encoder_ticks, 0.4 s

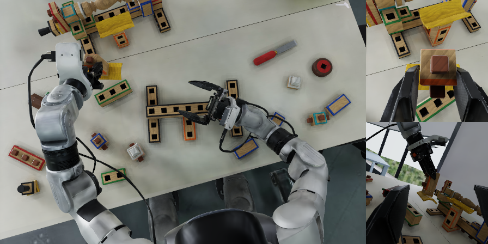R joints -40 -39 57 28 37 -60 17, 310 -15 156, 41 84 36, 74 -53 40, 64. L joints -70 47 -12 26 -46 74 -12, 441 181 158, 70 -28 -66, -27 -96 11, 31. Camera 146 32 834, 16 -4 -99, -22 -98 0
1594,1604,2695,2361,2468,1361,2242,64,1248,2581,1906,2344,1523,2886,1916,31

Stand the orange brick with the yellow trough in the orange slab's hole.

1594,1607,2696,2357,2459,1367,2237,64,1255,2629,1946,2294,1430,2926,1776,0
